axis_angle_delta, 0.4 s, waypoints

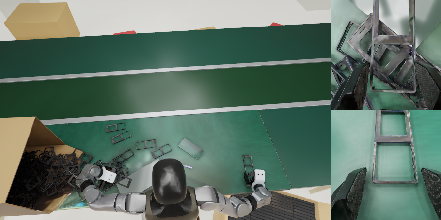R 144 -474 14, 79 -11 -60, -15 -99 -1, 62. L 182 298 38, 2 -44 -90, -90 39 -21, 51. Camera -130 23 1117, 57 -3 -82, -8 -100 -1

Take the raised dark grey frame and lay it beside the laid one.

right position: 0.9 1.0 3.4; rotation: 0.95 0.01 -0.31 2.6; gripper: 6.3
left position: 1.0 -1.5 3.8; rotation: -0.23 -0.77 0.60 9.5; gripper: 4.0
